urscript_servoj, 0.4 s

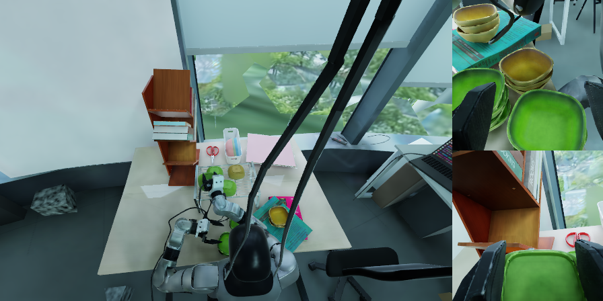R joints -77 9 28 14 49 25 -55, 401 127 290, 96 27 2, 27 -93 -25, 48. L joints -10 59 5 -24 -47 15 -82, 174 84 163, -15 -96 -24, -98 17 -7, 62. Camera -115 66 1021, 67 -3 -74, -6 -100 -1
servoj([-1.3510, 0.1610, 0.4838, 0.2449, 0.8611, 0.4355, -0.9617]) # right
rq_move(109) # right
servoj([-0.1791, 1.0276, 0.0799, -0.4137, -0.8164, 0.2680, -1.4255]) # left
rq_move(66) # left

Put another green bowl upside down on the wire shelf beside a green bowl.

servoj([-1.4593, 0.2304, 0.4818, 0.4941, 0.8471, 0.4838, -1.0225]) # right
rq_move(243) # right
servoj([0.0452, 1.1379, 0.1695, -0.5044, -0.7105, -0.0004, -1.3935]) # left
rq_move(65) # left
